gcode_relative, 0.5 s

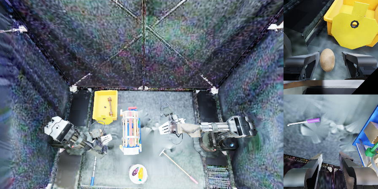R 54 -154 240, 33 11 -94, -35 94 -1, 30. L 49 309 66, 75 31 -59, 40 -92 2, 47. Camera -225 -6 1236, 45 2 -89, 2 -100 -1

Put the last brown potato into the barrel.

T1 G91 G1 X0.0 Y0.0 Z0.0 A0.0 B0.0 C0.0 S30.3
T2 G91 G1 X0.1 Y-0.4 Z-1.0 A0.0 B0.0 C0.0 S48.0
